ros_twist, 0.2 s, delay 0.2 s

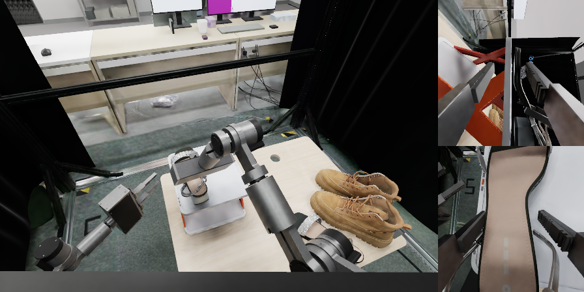R 543 84 212, 37 28 -89, 45 -89 -10, 64. L 558 222 173, 84 -54 -1, 0 0 100, 40. Base. Camera 142 2 779, 69 0 -72, 0 -100 1

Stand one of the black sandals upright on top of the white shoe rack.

right_twist: {linear: {x: 0.003, y: -0.001, z: 0.003}, angular: {x: 0.00, y: 0.00, z: 0.00}}
right_gripper: {position: 0.024}
left_twist: {linear: {x: 0.000, y: 0.000, z: 0.000}, angular: {x: 0.00, y: 0.00, z: 0.00}}
left_gripper: {position: 0.040}
cmd_vel: {linear: {x: 0.000, y: 0.000}, angular: {z: 0.00}}
